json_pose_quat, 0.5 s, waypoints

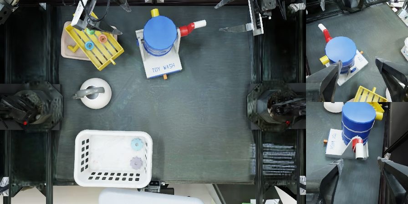R 268 -195 241, -11 86 -50, 94 25 22, 58. L 227 90 325, -34 -75 -56, -93 37 5, 58. Camera 8 16 870, 1 -1 -100, 0 -100 1
{"right": {"position": [0.268, -0.195, 0.241], "rotation": [0.331, -0.484, -0.718, -0.374], "gripper": 0.058}, "left": {"position": [0.227, 0.090, 0.325], "rotation": [0.400, 0.506, -0.725, 0.241], "gripper": 0.058}}

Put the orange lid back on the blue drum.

{"right": {"position": [0.268, -0.198, 0.241], "rotation": [0.333, -0.490, -0.714, -0.373], "gripper": 0.059}, "left": {"position": [0.227, 0.090, 0.324], "rotation": [0.401, 0.507, -0.725, 0.239], "gripper": 0.059}}
